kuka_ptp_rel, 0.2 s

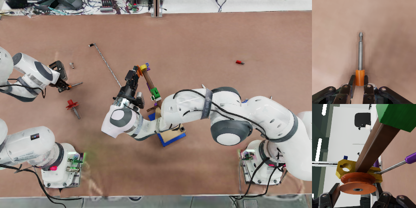R joints 66 62 23 -65 -100 74 -148, 396 116 209, 94 -33 -7, -8 -4 -100, 64. L joints 20 13 -15 -153 -39 168 109, 407 563 17, 9 -19 -98, -91 -41 0, 15. Camera -85 18 1042, 34 0 -94, -1 -100 -1

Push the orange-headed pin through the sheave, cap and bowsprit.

R: PTP_REL {A1 -0.02, A2 -0.01, A3 0.01, A4 -0.01, A5 -0.02, A6 0.06, A7 0.06}
R: GRIP(22.8)
L: PTP_REL {A1 -1.17, A2 -3.01, A3 1.77, A4 -0.49, A5 3.04, A6 -2.90, A7 -3.04}
L: GRIP(0.3)
